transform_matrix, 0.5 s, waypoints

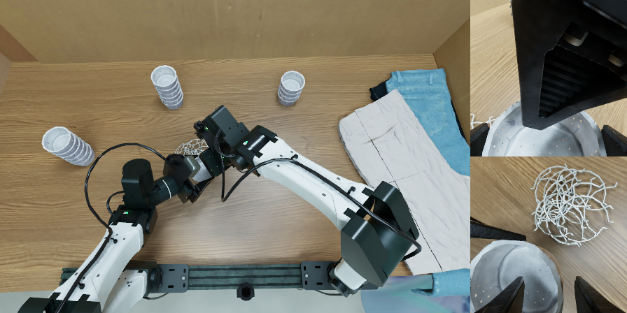R 302 87 136, 16 45 -88, 64 -72 -26, 35. L 278 111 131, 54 -74 -39, -80 -60 2, 77. Camera 75 32 801, 33 -2 -94, -2 -100 1
right matrix: 0.750 0.641 0.164 0.302 0.520 -0.724 0.454 0.087 0.410 -0.255 -0.876 0.136; gripper: 0.035
left matrix: 0.245 -0.803 0.543 0.278 -0.302 -0.595 -0.744 0.111 0.921 0.018 -0.389 0.131; gripper: 0.077

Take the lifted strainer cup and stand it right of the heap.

right matrix: 0.757 0.630 0.173 0.303 0.516 -0.739 0.432 0.084 0.400 -0.238 -0.885 0.126
left matrix: 0.245 -0.803 0.543 0.278 -0.302 -0.595 -0.744 0.110 0.921 0.018 -0.389 0.131; gripper: 0.060
